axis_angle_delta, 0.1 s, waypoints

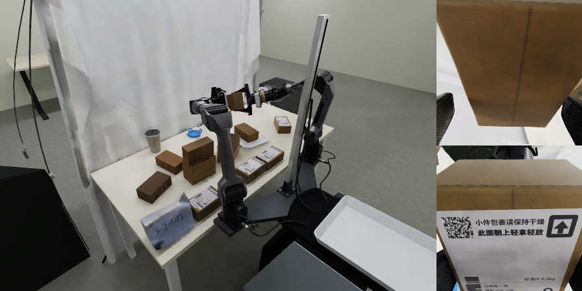R 363 -100 307, 55 83 -10, 41 -16 90, 83. L 398 -58 307, 11 -97 -22, -41 16 -90, 98. Camera -414 759 815, 60 -57 -56, -69 -73 0

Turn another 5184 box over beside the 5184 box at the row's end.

right position: 0.0 0.0 0.0; rotation: 0.99 -0.10 0.12 0.5; gripper: 6.9
left position: 2.7 7.0 0.6; rotation: 0.11 -0.15 0.98 9.7; gripper: 9.9
